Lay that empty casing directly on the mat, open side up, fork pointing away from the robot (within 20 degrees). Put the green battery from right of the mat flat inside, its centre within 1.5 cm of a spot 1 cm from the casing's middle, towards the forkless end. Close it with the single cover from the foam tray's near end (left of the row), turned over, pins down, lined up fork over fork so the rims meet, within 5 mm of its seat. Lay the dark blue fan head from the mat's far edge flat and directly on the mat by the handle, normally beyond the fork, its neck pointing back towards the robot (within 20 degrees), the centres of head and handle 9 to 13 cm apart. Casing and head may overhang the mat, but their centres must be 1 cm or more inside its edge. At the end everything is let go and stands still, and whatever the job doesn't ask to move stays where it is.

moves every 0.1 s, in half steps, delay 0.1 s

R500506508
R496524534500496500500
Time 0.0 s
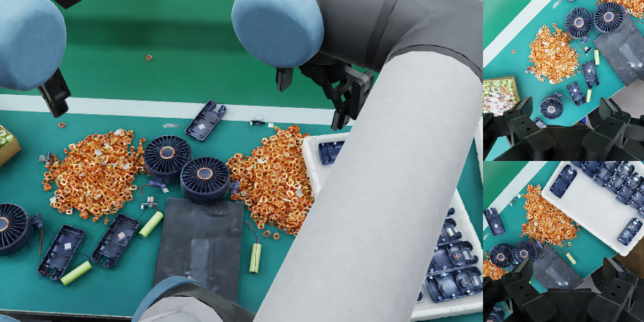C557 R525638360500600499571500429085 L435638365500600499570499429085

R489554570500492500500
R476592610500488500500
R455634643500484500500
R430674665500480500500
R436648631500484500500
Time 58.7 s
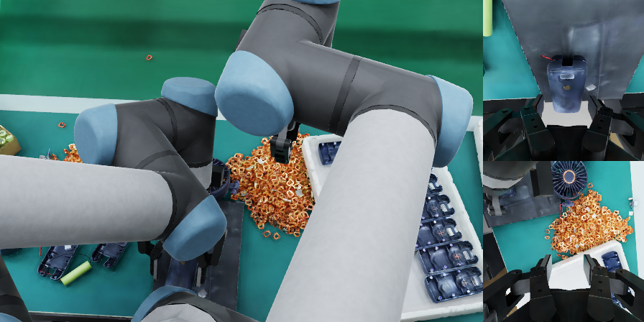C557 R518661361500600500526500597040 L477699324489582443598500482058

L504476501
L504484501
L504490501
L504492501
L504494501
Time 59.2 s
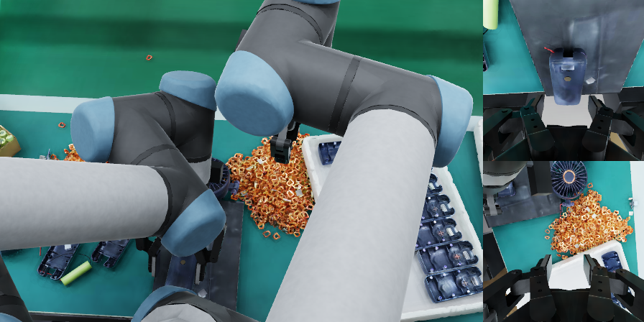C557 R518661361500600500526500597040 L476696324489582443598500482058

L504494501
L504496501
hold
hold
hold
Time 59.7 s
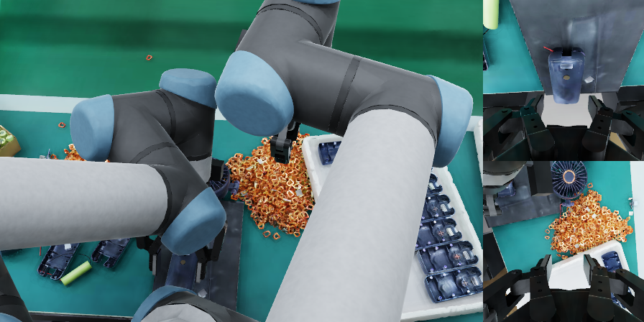C557 R518661361500600500526500597040 L477696324490582444598500482058

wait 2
L494500505500498500500
L481496521500492500500
L457490543500480500500
L429482568500468500500
L397476589500456500500
L366468599500446500500
L341464601500438500500
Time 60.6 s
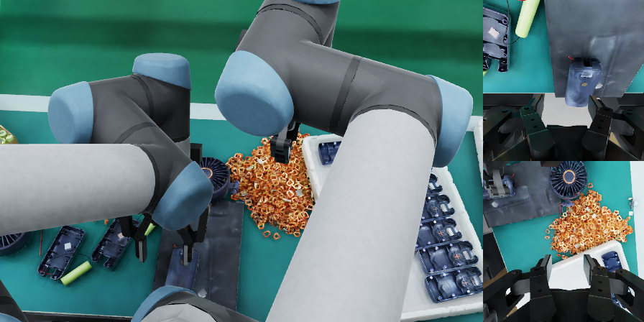C557 R518661361500600500526500597040 L470694331497582443600500494058

L321460591502434501500
L309458574502434501500
L309460555500436500500
L321462536500442500500
L347468521500450500500
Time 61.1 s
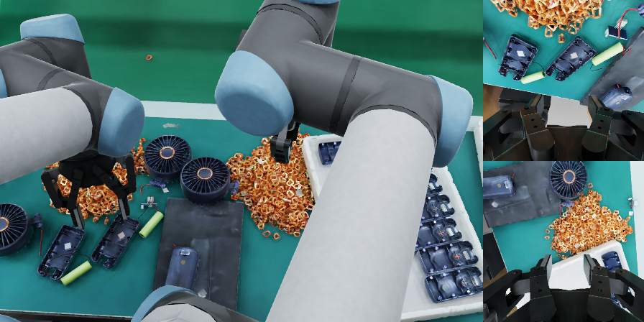C557 R518661361500600500526500597040 L445688344515582445596500527058

L384476510500462500500
L424484503500476500500
L454490500500486500500
L475494500500492500500
L485498500
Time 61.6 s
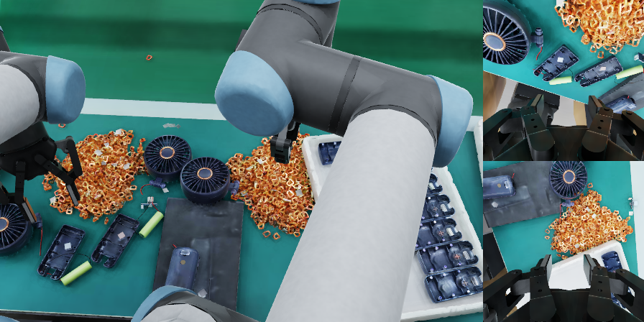C557 R518661361500600500526500597040 L429685346526582448590499544058

L492498500
L494500500
hold
hold
hold
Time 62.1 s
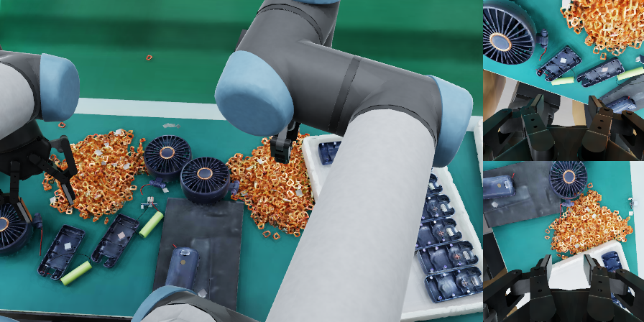C557 R518661361500600500526500597040 L427684346526582449589499545058

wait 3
R494514506
R478552523
R455602538500496500500
R427652544500494500500
R406684538500492500500
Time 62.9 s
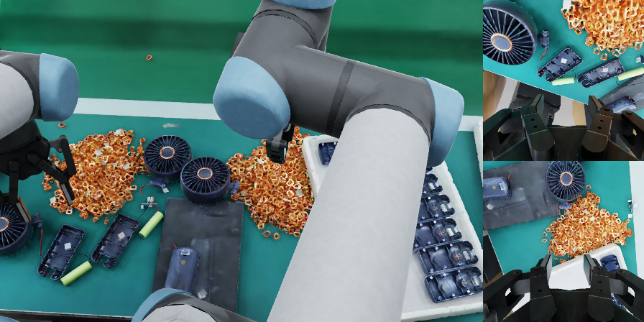C557 R516666363500600501526499597040 L427684346526582449589500545058

R399686523497492501500
R412658508497494501500
R435610499
R458568495
R476538495
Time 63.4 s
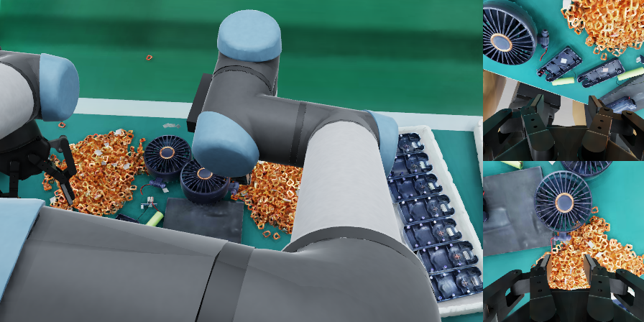C557 R504689367500600500522500597040 L427684346526582449589500545058

R487520494
R493512496
R495508494
R497506497
R497504497
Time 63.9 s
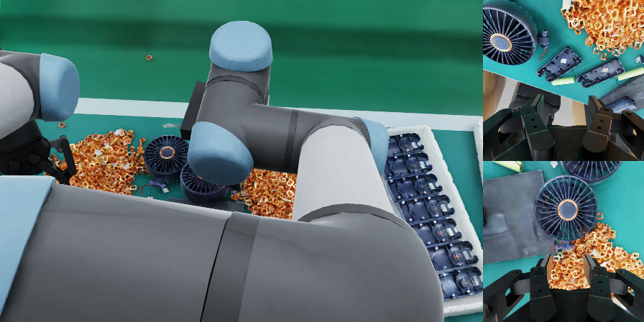C557 R502692367500600500522500598040 L427684346526582449589500545058

hold
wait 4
R499506502
R496512501
R495516503500502500500
R493520502
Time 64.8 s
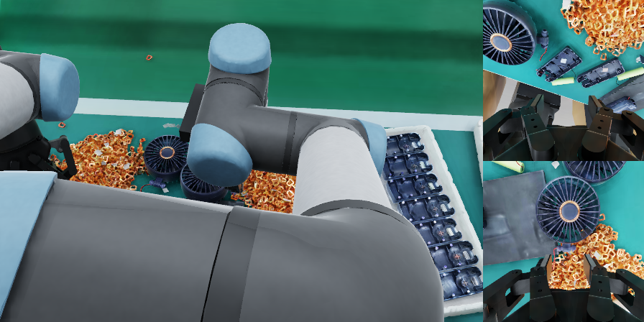C557 R501693367500600500522500598040 L427684346526582449589500545058

R495522503
R496522501
R497520501
R497520501
R498518499
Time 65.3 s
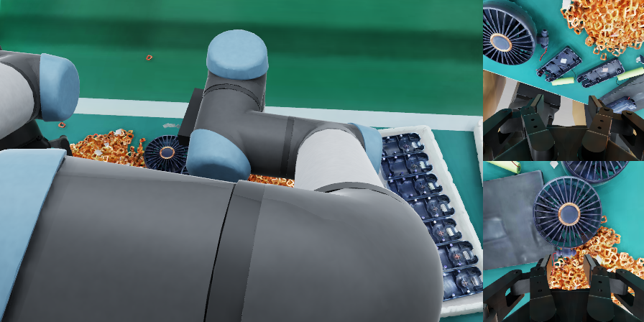C557 R501696367500600500523501597040 L427684346526582449589500545058

R498516499
R500514500
R500514500
R500512500
R500510500
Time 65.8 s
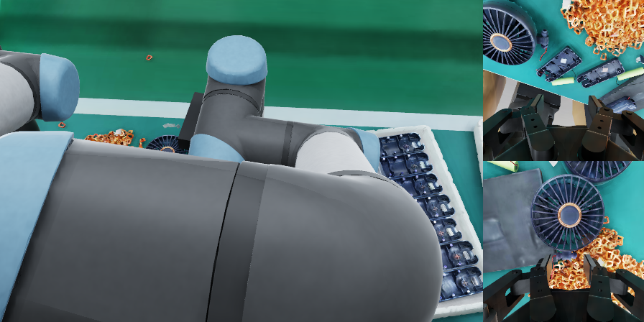C557 R500699367500600500523501597040 L427684346526582449589499545058

R500510500
R500510500
R500510500
R500508500
R500508500
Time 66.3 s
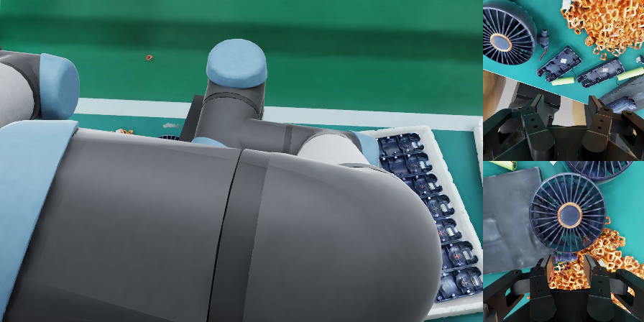C557 R500700367500600500523501597040 L427684346526582449589499545058

R500508500
R500508500
R500510500
R500510500
R500508500
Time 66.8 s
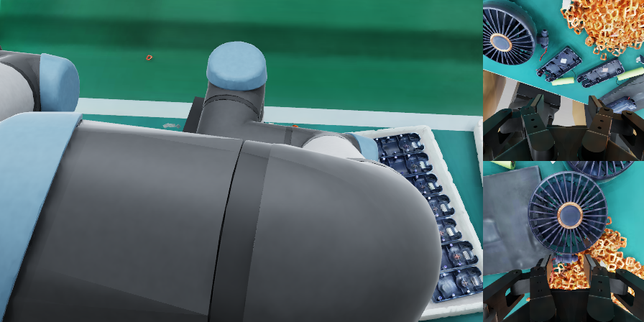C557 R500701367500600500523501597040 L427684346526582449589499545058

R500506500
R500504500
hold
hold
hold
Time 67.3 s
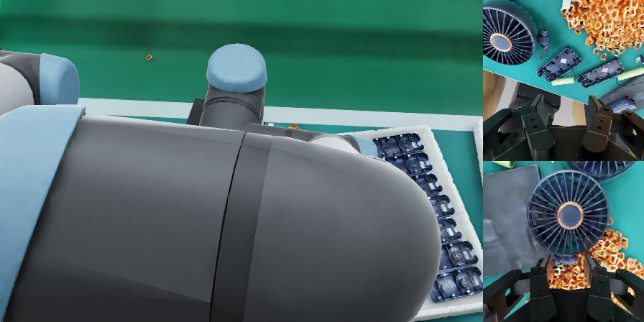C557 R500702367500600500523501597040 L427684346526582449589499545058

hold
hold
R500500500500502500460
R500500500500502500460
R500500500500502500460
R500500500500500500461
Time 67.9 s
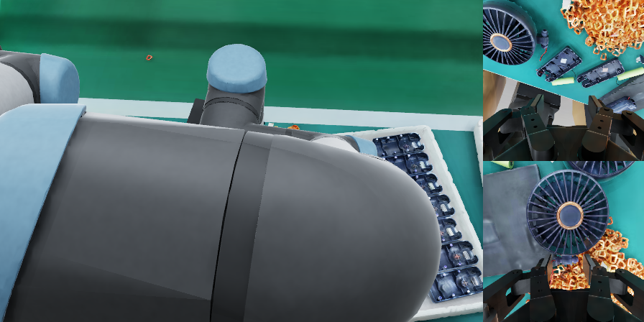C557 R500702367500600500523500597032 L427684346526582449589499545058

R500488500500500500475
R500478500500500500488
R500468500500500500488
R501460503503500499488
R501456504
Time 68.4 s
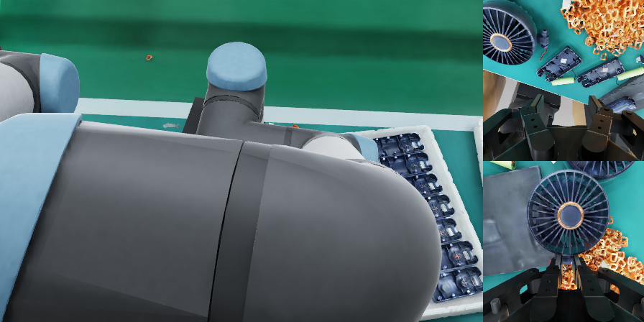C557 R500701367500600499524501597012 L427684346526582449589500545058

R501452504
R501452504
R501450504
R501450504
R501450504
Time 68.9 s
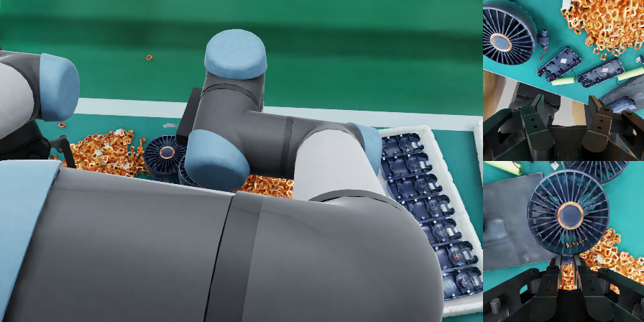C557 R500695367500600500524500597012 L427684346526582449589500545058

R503450503
R503450503
R503450503
R503450503
R503460503
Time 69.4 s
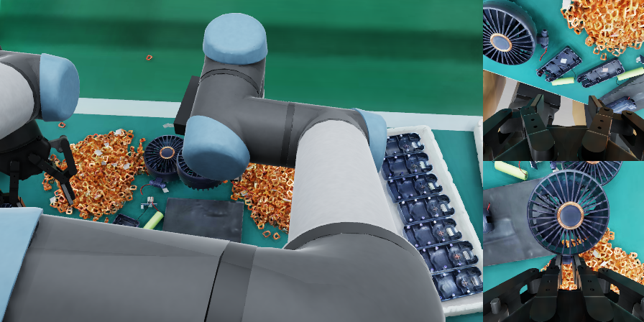C557 R500688367500600500524500597012 L427684346526582449589500545058

R503470503
R503480503
R503488505
R503492505
R501496503
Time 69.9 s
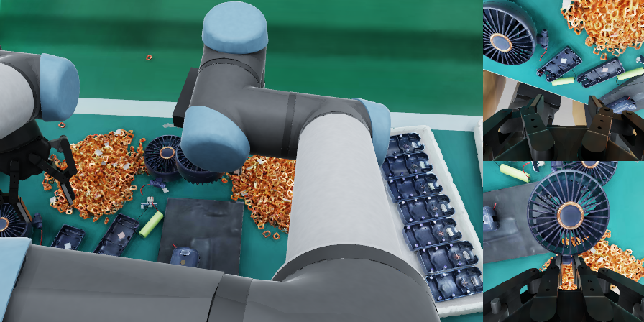C557 R500684367500600500524500597012 L427684346526582449589500545058

hold
hold
hold
hold
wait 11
R496502499500504500490
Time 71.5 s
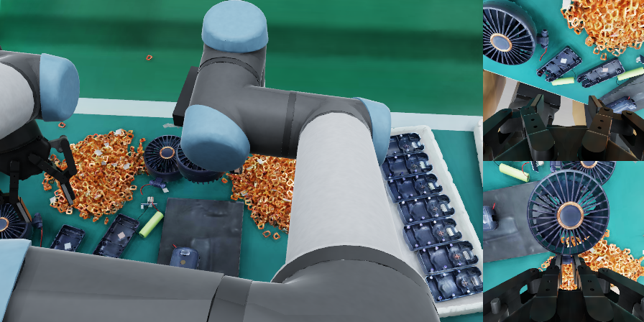C557 R500684367500600500524500597012 L427684346526582449589500545058

R493502496498510499490
R488506490498518499490
R483508486499528497490
R479510481499536497490
R476512476499542496490
R471514472501550496490
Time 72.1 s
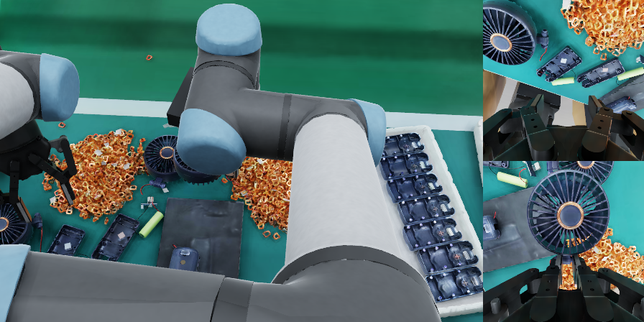C557 R498685365501600499534500594012 L427684346526582449589500545058

R470514470502556494490
R466514466502560494490
R465516464502564492490
R464516461504568493490
R464518460504572493490
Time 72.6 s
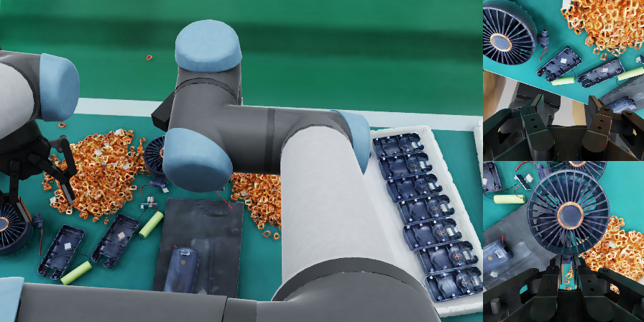C557 R494687361503600499559499580012 L427684346526582449589500545058

R463518457506574494490
R466518456506574494490
R466518456506574494490
R468516454506574494490
R470516455509572492490
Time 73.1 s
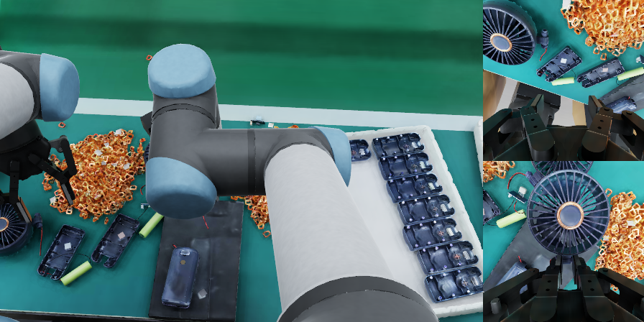C557 R488690354506600499585495552012 L427684346526582449589500545058

R472516456509570492490
R473514458509568492490
R476514461510564495490
R480512464510558495490
R483512467509552497490
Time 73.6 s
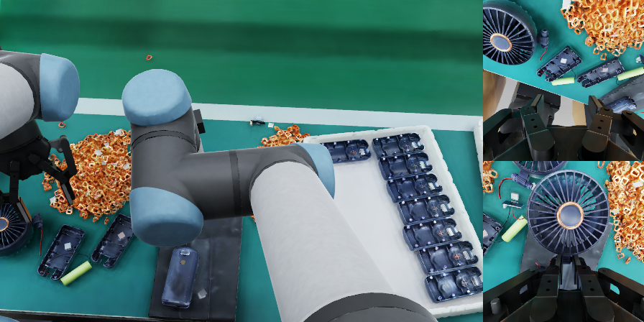C557 R484693348510600500598490519012 L427684346526582449589500545058

R486510471508546496490
R487508475507540498490
R489506480505532497490
R493504487504522499490
R496500492503514499490
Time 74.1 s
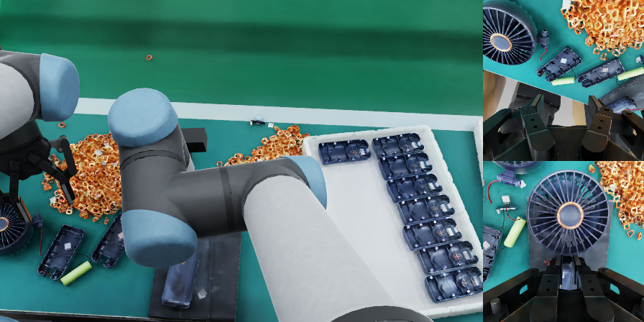C557 R482695343511599501599489495012 L427684346526582449589500545058

R499500497503508499490
R498498499
hold
hold
hold
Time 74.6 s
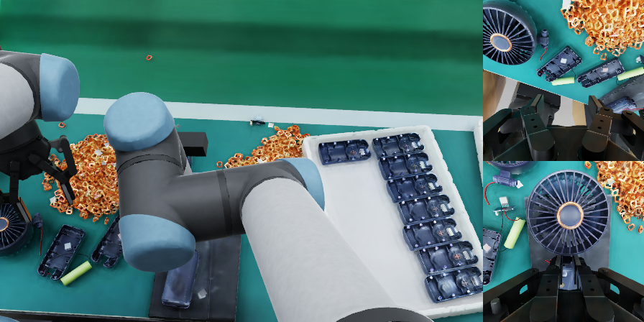C557 R481695343512599501599488490012 L427684346526582449589500545058

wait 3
R502504501
R502510501
R502514501
R500516500
R501518498
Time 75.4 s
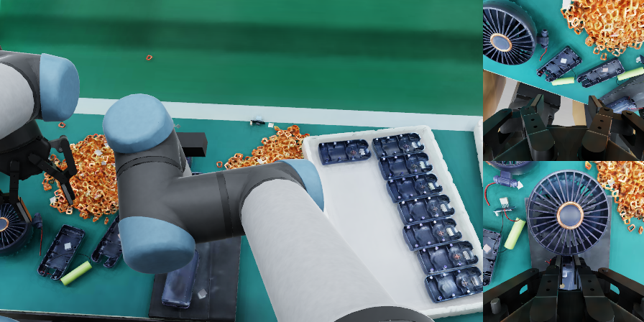C557 R481695343512599502599488490012 L427684346526582449589500545058

R501518498
R501518498
R501516498
R501514498
R501514498
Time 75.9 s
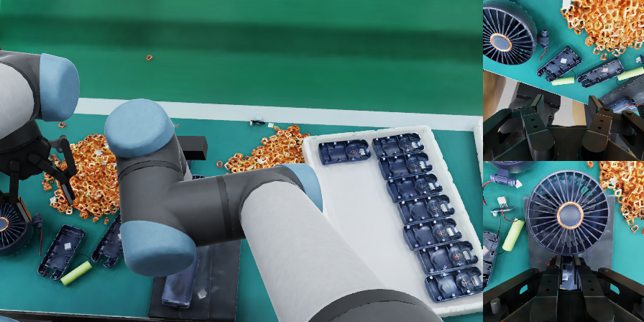C557 R481698343512599502599488490012 L427684346526582449589500545058

R501512498
R501512498
R501512498
R501512498
R501512498
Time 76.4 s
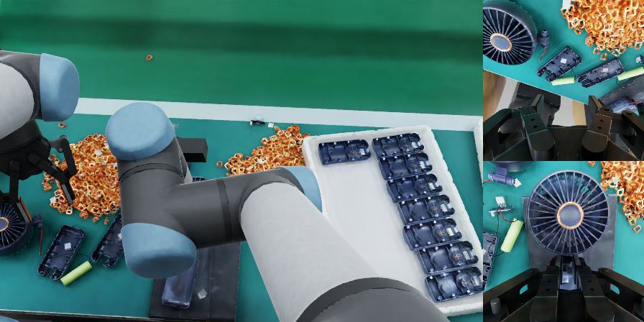C557 R481699343512599502599488490012 L427684346526582449589500545058

R501510498
R501510498
R501510498
R501512498
R501512498
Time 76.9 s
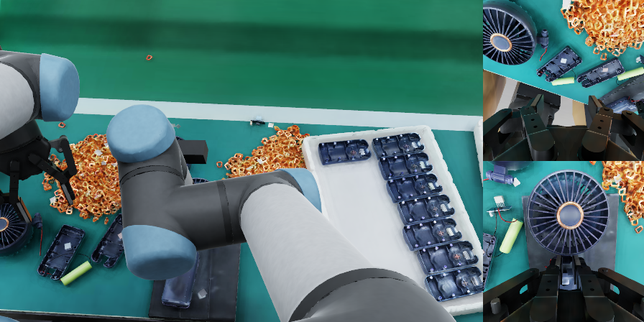C557 R481700343512599502599488490012 L427684346526582449589500545058

R501510498
R501508498
R501506498
R501504498
hold
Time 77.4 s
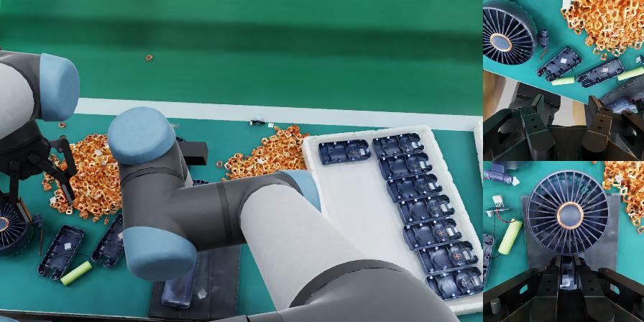C557 R481701343512599502599488490012 L427684346526582449589500545058

hold
hold
R500500500500500500530
R500500500500500500530
R502498501500500500530
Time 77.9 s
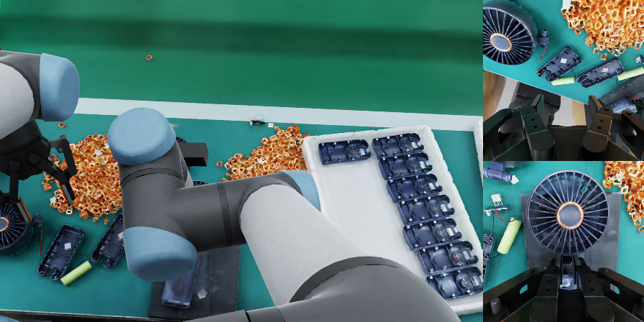C557 R481702343512599502599488490012 L427684346526582449589500545058

R502498501500500500530
R500490500500500500519
R500480500500500500505
R500472500
R499466502
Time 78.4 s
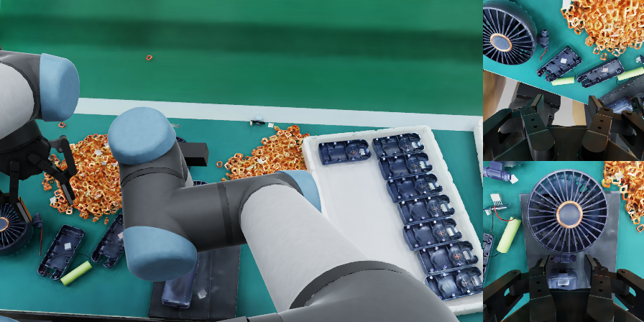C557 R481701342512599501599488490042 L427684346526582449589500545058

R499462504
R499460504
R499460504
R499458504
R499458504
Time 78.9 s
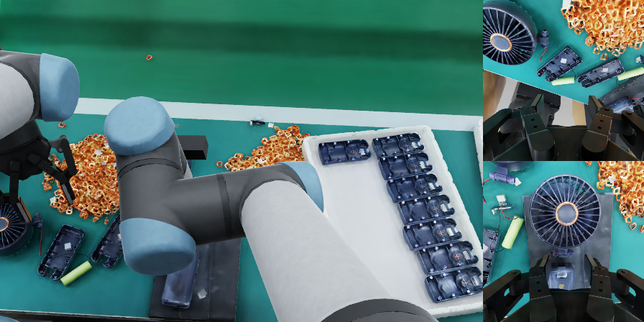C557 R481696342512599501599488490042 L427684346526582449589500545058

R499458504
R499468504
R499476504
R499484504
R499490504
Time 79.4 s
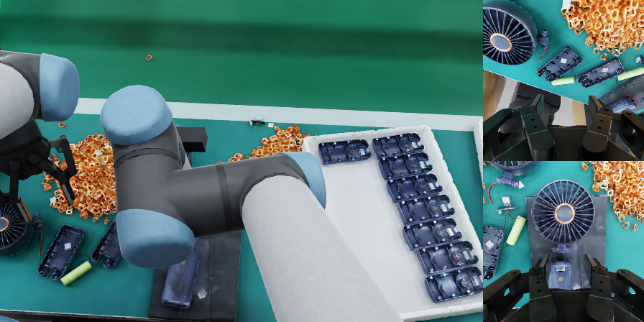C557 R481691342512599501599488490042 L427684346526582449589500545058

R499492504
R499494504
R499496504
R499496504
hold
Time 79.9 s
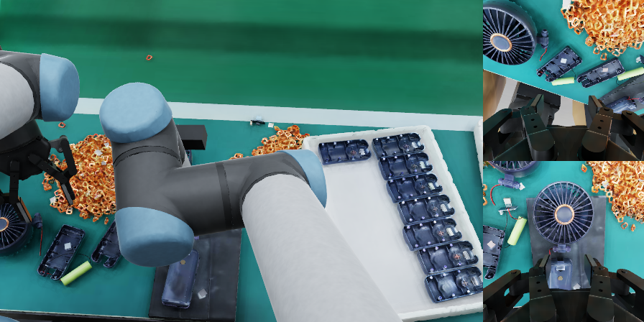C557 R481690342512599501599488490042 L427684346526582449589500545058

hold
hold
hold
hold
hold
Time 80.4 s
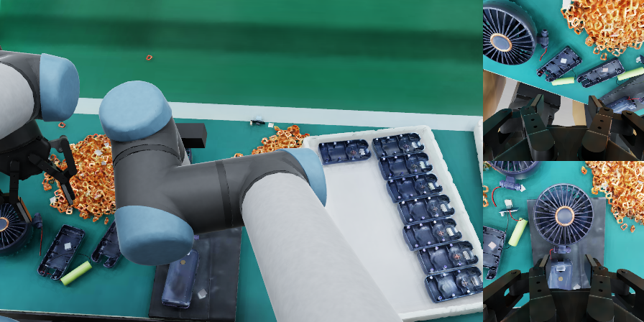C557 R481690343512599502599488490042 L427684346526582449589500545058

hold
hold
hold
hold
hold
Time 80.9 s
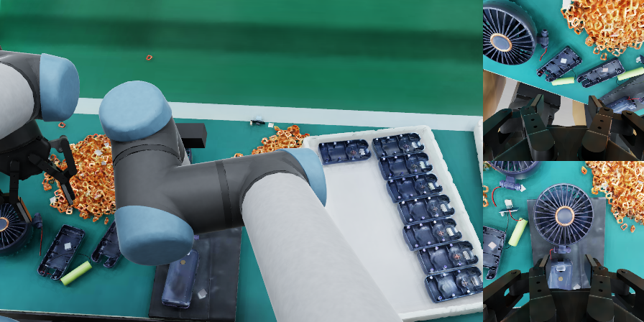C557 R481690343512599502599488490042 L427684346526582449589500545058

hold
hold
hold
hold
hold
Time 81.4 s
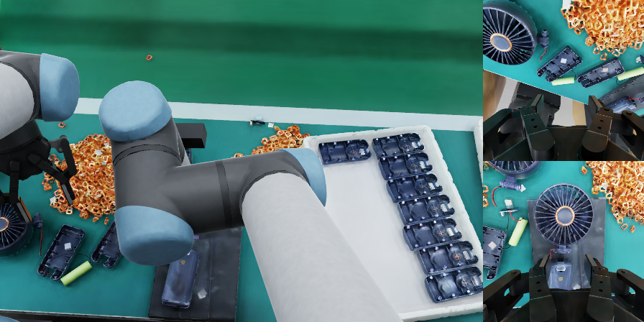C557 R481690343512599502599488490042 L427684346526582449589500545058

done
